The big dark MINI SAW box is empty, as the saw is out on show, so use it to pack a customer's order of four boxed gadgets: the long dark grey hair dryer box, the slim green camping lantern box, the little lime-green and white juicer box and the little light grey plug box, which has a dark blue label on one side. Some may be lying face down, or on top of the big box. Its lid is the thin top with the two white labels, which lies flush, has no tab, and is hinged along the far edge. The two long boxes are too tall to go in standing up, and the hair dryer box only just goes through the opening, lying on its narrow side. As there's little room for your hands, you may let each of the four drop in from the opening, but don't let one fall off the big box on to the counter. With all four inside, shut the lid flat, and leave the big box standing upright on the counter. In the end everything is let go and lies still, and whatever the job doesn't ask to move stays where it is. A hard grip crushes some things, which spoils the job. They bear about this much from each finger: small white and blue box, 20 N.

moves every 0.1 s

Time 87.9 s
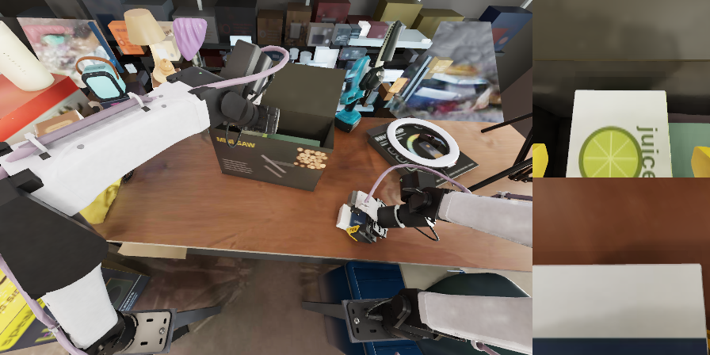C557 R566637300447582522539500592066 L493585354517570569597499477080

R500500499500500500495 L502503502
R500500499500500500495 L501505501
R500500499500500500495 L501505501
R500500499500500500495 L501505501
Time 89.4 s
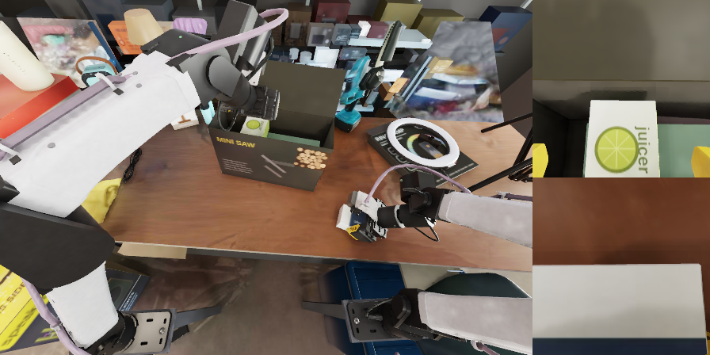C557 R566637300447582522539500592060 L492573353517570570597499478080

L471494494495496501500
L462493494495495500500
L459490492495495499500
L457486487496495499500
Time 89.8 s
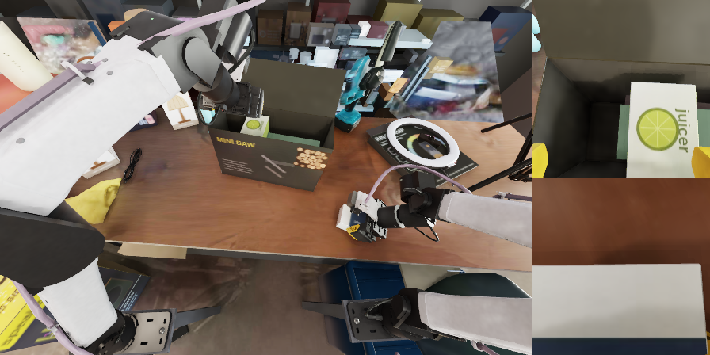C557 R566637300447582522539500592060 L480571351511575565599501483080

L457488485496496499500
L457493484494496499500
L457496484494496500500
L457498484494497500500
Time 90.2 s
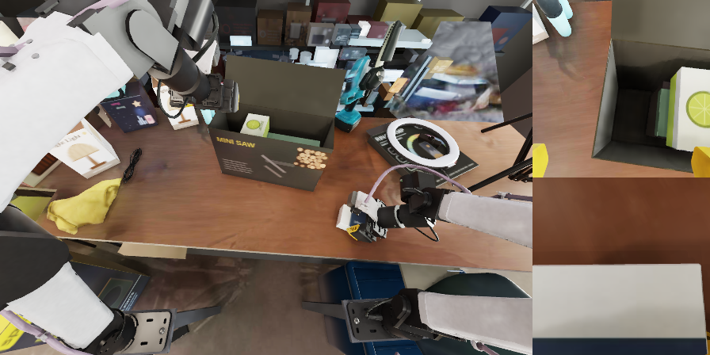C557 R566637300447582522539500592060 L466567347506578563600500490080

L458498483494497501500
L458498483494497501500
L458497483495498501500
L459498483494498501500
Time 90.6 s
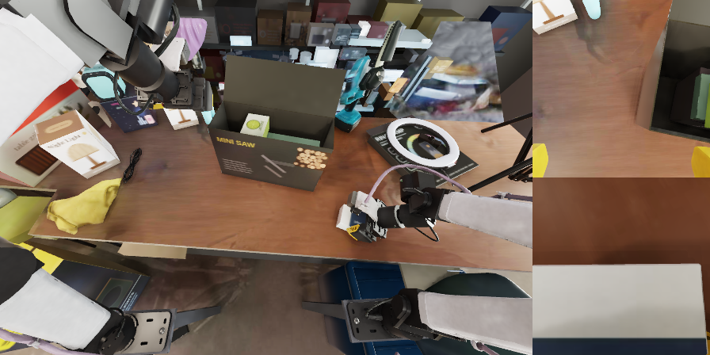C557 R566637300447582522539500592060 L452565342502581558600500497080

L460499483495498501500
L465500485495499500500
L470500485496500500500
L479502488496501500500
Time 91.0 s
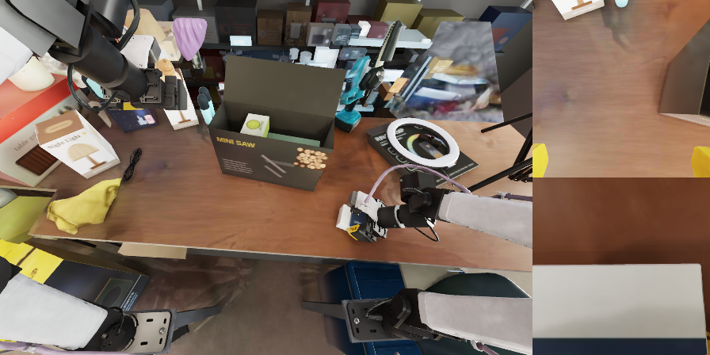C557 R566637300447582522539500592060 L442564339499583556600500502080

L484503489496501501500
L486504490496501501500
L485502492
L486501492
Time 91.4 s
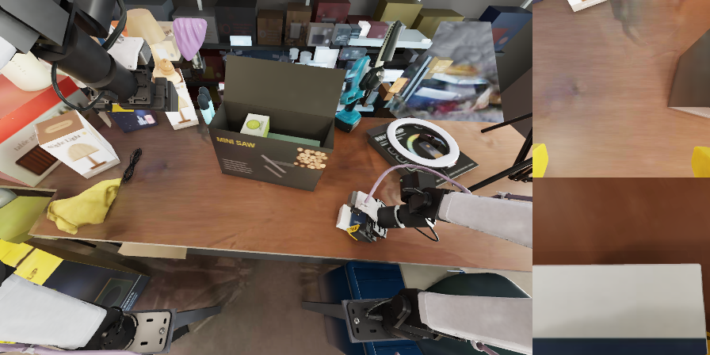C557 R566637300447582522539500592060 L436564337497585553600501503080

L488500491498501500500
L491501491
L492502493
L491501494
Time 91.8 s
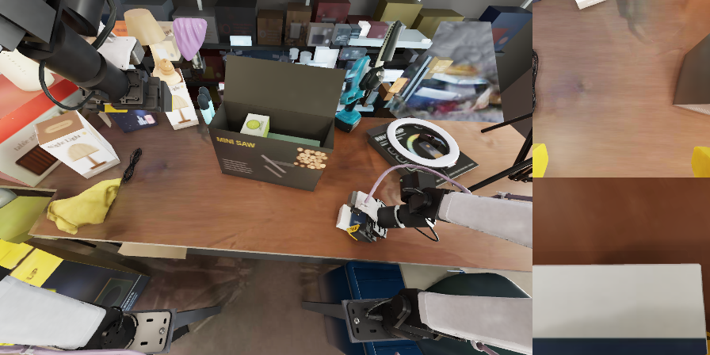C557 R566637300447582522539500592060 L434564336497585553600501504080

L490501493498501500500
L492501493
L495501494
L497500495
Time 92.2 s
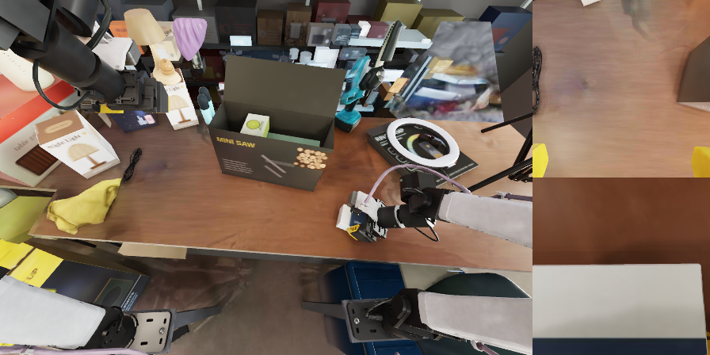C557 R566637300447582522539500592060 L432564336496586552600502505080

L497500495
L497500495
L497500495
L498501496
L499503497
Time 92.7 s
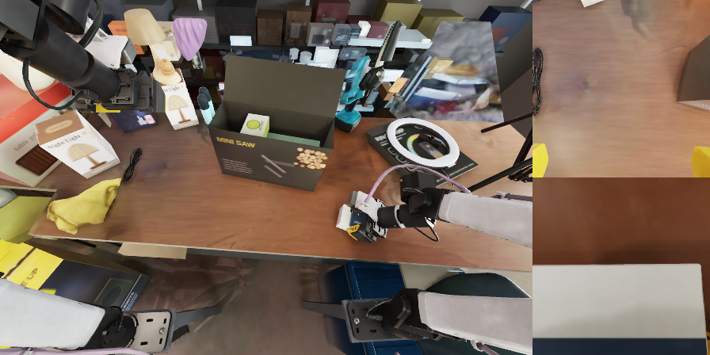C557 R566637300447582522539500592060 L432563335497585552600501504080

L500504499
L500505499
L500504499
L500504499
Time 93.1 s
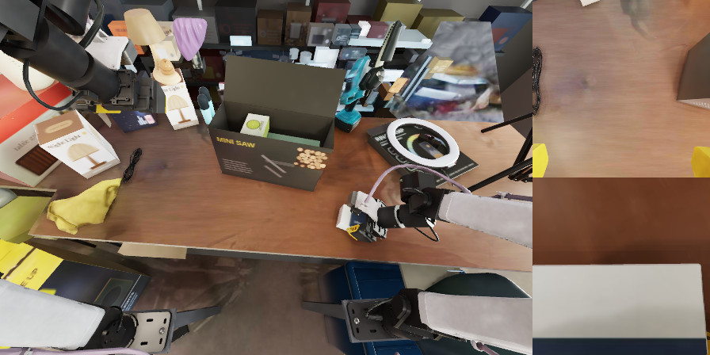C557 R566637300447582522539500592060 L432563334497585552600501503080

L500503500
L500503500
L500503500
L500503500
L500503500
L500503500
L500503500
L500503500
L500503500
L500502500
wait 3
R500489501
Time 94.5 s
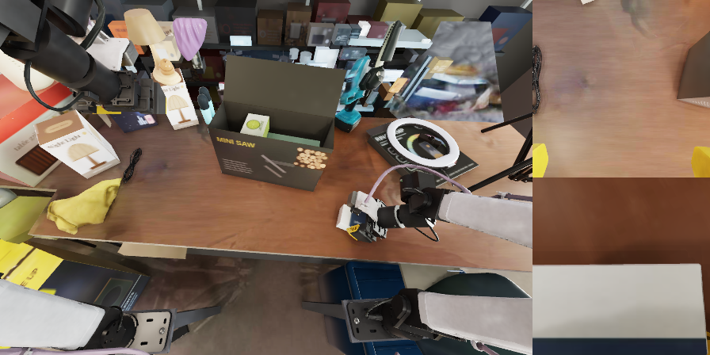C557 R566637299447582522539501592060 L432563334497586551600501503080

R499478501
R498457510503500501500
R498440523508499502500
R496428532511499502500
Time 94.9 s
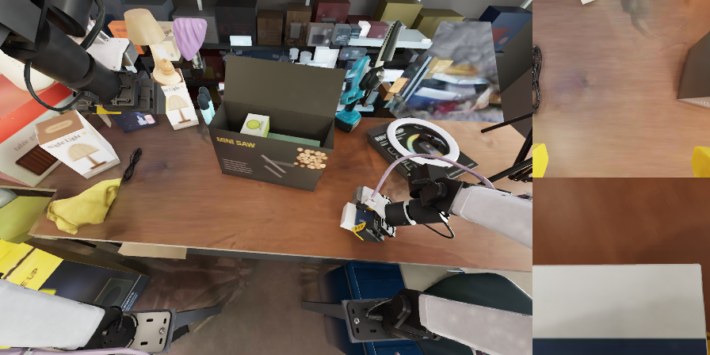C557 R566626298447583519538504592060 L432563334497586551600501503080

R491424532511499504500
R488423531510499506500
R486422530510499507500
R484422529510499507500
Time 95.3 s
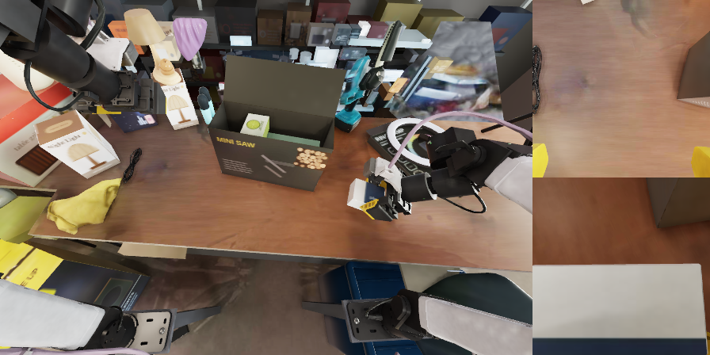C557 R563604305444580522537500593060 L432563334497586551600501503080

R482422528509499507500
R478425529508499508500
R476430531506499509500
R469443533503497508500
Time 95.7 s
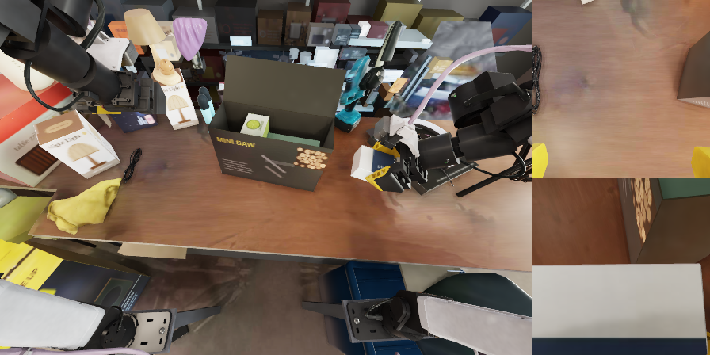C557 R557582313441576526534495594060 L432563334497586551600501503080

R463452536501496508500
R460466535499496507500
R461475533498497506500
R462480530498498505500
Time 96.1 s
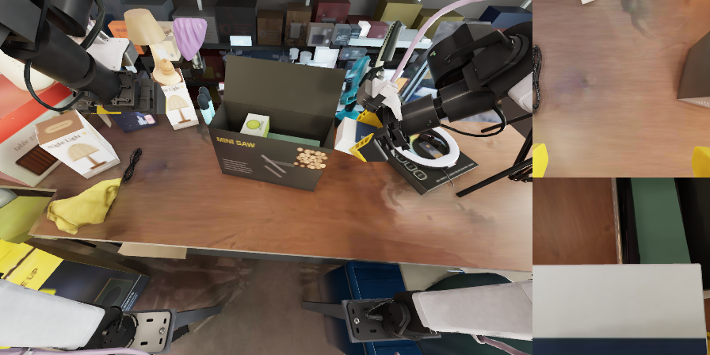C557 R546573323436574522528496596060 L432563334497586551600501503080

R473484522499499504500
R473487522499499504500
R470489525499499504500
R463490530499497503500
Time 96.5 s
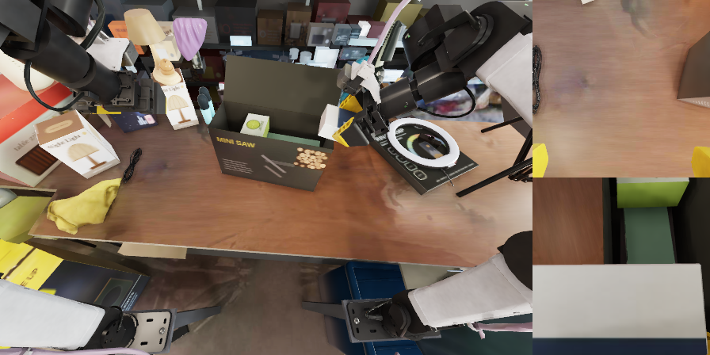C557 R538570329435573520526497596060 L432563334497586551600501503080

R472493522499498503500
R473495523
R470494525500499503500
R466494527500498503500
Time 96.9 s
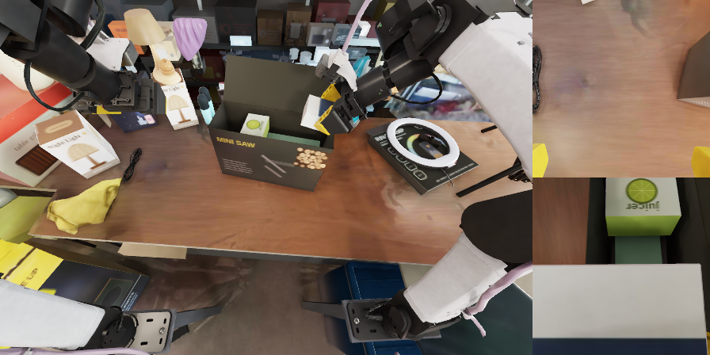C557 R528570338433572517523499597060 L432563334497586551600501503080

R467503525
R471506522
R479504517500500502500
R486506513
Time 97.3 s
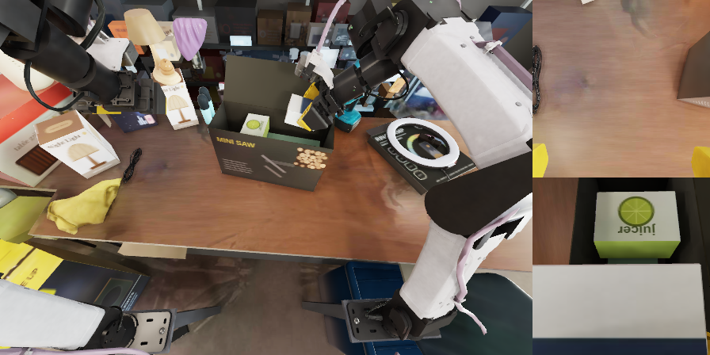C557 R520573343432572514521501598060 L432563334497586551600501503080

R492509510502501502500
R494510506
R495511499
R495503499
